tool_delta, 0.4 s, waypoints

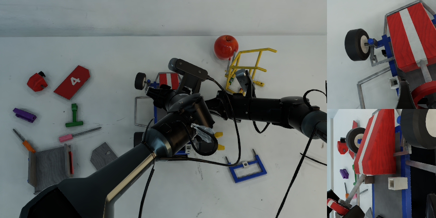R 116 617 397, -81 46 36, 50 87 2, 6. L 21 559 382, -14 74 66, 91 36 -21, 43. Camera 684, 0 85 53, 100 0 0

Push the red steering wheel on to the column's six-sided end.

R498500501500498499494 L499498500487499456457
